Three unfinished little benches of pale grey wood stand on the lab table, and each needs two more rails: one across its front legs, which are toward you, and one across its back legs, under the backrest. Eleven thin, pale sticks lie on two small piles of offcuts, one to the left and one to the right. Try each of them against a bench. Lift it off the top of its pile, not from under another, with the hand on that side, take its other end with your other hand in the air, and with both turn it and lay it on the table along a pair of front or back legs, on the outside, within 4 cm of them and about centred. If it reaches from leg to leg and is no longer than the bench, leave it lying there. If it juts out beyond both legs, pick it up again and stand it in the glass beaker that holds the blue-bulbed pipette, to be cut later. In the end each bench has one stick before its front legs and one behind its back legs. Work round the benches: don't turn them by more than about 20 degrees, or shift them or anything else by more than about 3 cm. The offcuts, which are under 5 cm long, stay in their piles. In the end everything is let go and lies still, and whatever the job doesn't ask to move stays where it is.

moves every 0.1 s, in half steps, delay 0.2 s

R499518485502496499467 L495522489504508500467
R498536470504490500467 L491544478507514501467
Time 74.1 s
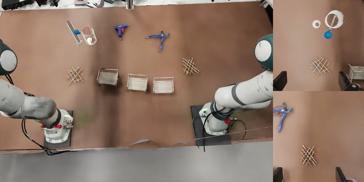C570 R613676445498600494599503515088e628620330 L379677437502600493600498493088e367621322

R496566444507484501471 L483578453511522499470
R494580427510480502481 L480592438515528499480
R495594420510478502492 L481602427516526496490
R495594420511476503500 L486598420516524496500
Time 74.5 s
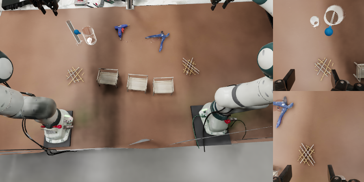C570 R612687435498600496597503526054e627619318 L376691429501600499597499477056e367619310

R495592420511476503500 L489592416512522496500
R495592420511476503500 L492588410512518496500
R492592419511476503500 L495582406509516495500
R494592422512476505500 L496580403510514497500
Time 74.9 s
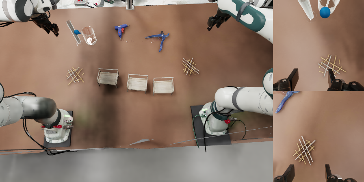C570 R611709416496600503589502545055e628620296 L373713409504600507592499460054e365620286

R496592421512476505500 L497578405507512496500
R493592420510478506500 L498578404507514496500
R492588423509478504500 L497576405507514496500
R494584427509478504500 L498574407509512495500
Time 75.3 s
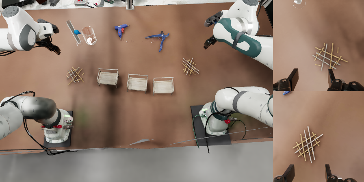C570 R610726401493599508581501559055e631624282 L373727391506599510587499452054e363626269

R495566442507482505500 L497558428507510496500
R496548457505488506500 L498540452499508498500
R496520484502494504500 L498516483
R498504496 L498504496504500500500e743538502
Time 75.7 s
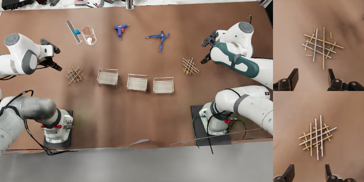C570 R609741388489599512573500569055e635629272 L372740375509599513584499445054e365634254

R499496503 L500500500509500500500e743544493
L493508495507498501500e719546494
L494516496e637530509
L503514501e540504513
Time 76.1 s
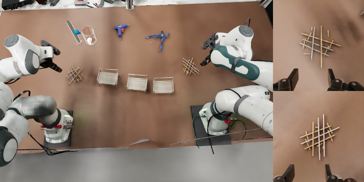C570 R609741388488599512572500569055e636630271 L372740374509599514584500445054e384638253

L504504503e468482503
L507496501e433470496
Le441472499
Le452476502
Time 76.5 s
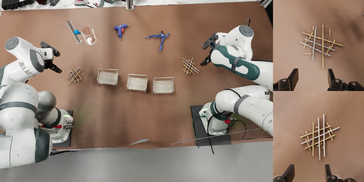C570 R609741388488599512572500569055e636630271 L372740374510598515583500445054e399642254

Le452476502
Le451476500
Le451476500
R505510504498500496460 L513498512503512501465
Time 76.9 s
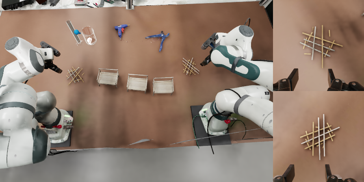C570 R609741388488599512572500569055e636629272 L372741374510598515584500445054e397642254

R511520508495500494460 L525496523505524502465
R526544516490500489461 L559490551510548497468
R538560521486500485471 L583486570515568495478
R532586519488500486481 L601486583517576489488
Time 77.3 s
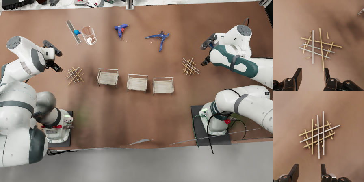C570 R613748389493600506572501570025e633624284 L380739381513598517565505424027e391635260

R520598517493500490492 L602490585517582489500
R511602508 L604496586515584486500
R508596507500500496500 L604500589513584482500
R505572506 L601508588510584479500
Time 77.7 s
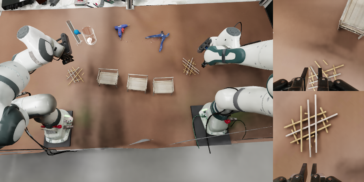C570 R617766391498600500572501570012e629619306 L399737396529594516515512402019e380624280

R501552506 L601512588505582479500
R501520506 L599516584501582479500
R499504503 L594518582501582479500
R498496501 L571514565499562485500
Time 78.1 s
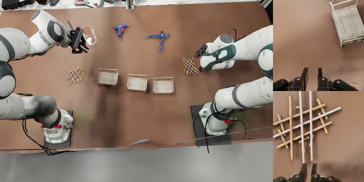C570 R618778392500600500572501570012e627619324 L421740413547588496456520413019e372620313

L553510547497544490500
L525500519498522496500
L507498505
L494502496
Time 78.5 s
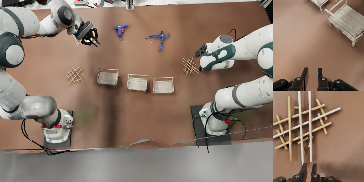C570 R618777392500600500572500570012e627619325 L433742424550584478430524433019e370626336

hold
hold
hold
R493518508
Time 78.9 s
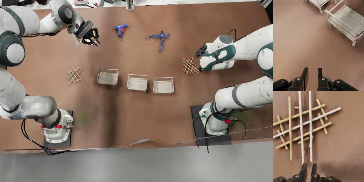C570 R618777392500600500572500570012e627619327 L432742423550584478430524433019e370626338

R484534517499502498500
R483546520
R490542516
R499526507
R500516504
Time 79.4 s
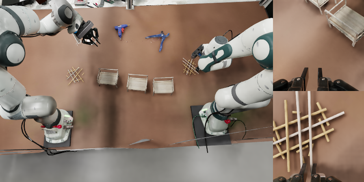C570 R615784395501600499572500569012e627621336 L432742423549584478430524432019e370626338

R500506504
R499502503
R498502501500500500488
R498502501500500500488
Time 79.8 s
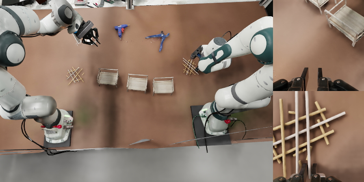C570 R615786395501600500572500569012e627622340 L432742423550584478430524432019e370626338

R499488503500500500492
R501476502
R499440498
R497416495
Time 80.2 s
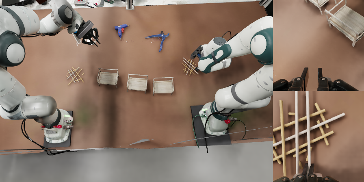C570 R615783396501600500572500569004e627621332 L432742423550584478430524432019e370626338

R470420495499500503496
R443442493497500504496
R401472494496498505496
R378478499493500504496
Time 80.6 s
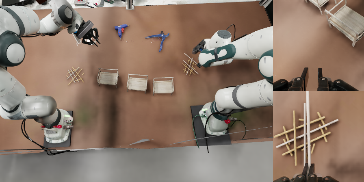C570 R609769395499600500572501569004e626618319 L432742423550584478430524432019e370626338

R365484499494500505496
R368486500494500505496
R371486498496500505496
R370482496495500503496
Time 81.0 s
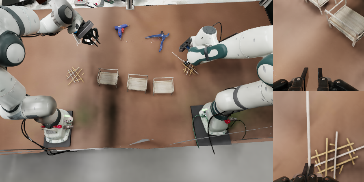C570 R582765395496600496572505569004e622619320 L432742423550584478430524432019e370626338

R369482499495502503496
R370484501493500504496
R370486501496500505496
R372484500496500505496
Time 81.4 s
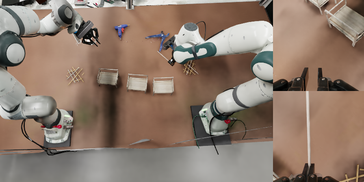C570 R551761395493599493572510569004e616621329 L432742423550584478430524432019e370626338

R371482498495500503496
R369482499495500503496
R371484503495500503496
R372484500495500503496
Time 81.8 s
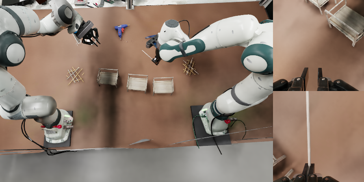C570 R527758395490599490571514569004e609625339 L432742423550584478430524432019e370626338

R370482501495500503496
R368482500495500503496
R369484499495500503496
R370484501495500503496
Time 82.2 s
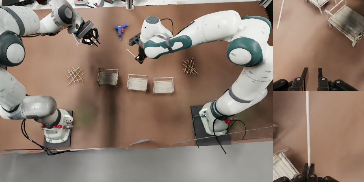C570 R495754394486598486571519568004e598635350 L432742423550584478430524432019e370626338

R374482504495500503496
R373482502495500503496
R401486503
R428490503498500501496
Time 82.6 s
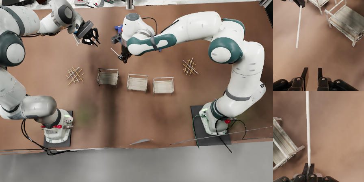C570 R472751394483597483570524567004e587645356 L432742423550584478430524432019e370626338

R468492503
R492496502
hold
hold
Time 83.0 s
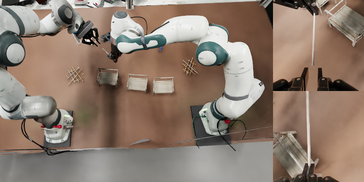C570 R462750394483597483570524567004e580653358 L432742423550584478430524432019e370626338

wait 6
L516510492
L532522484
L538530483
L530530489
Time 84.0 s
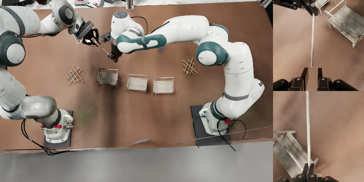C570 R463750394483597483570524567004e580653358 L435744421550584478430524433019e371627338

L514520497502500499493
L507512501502500499493
L503504501500500500493
hold
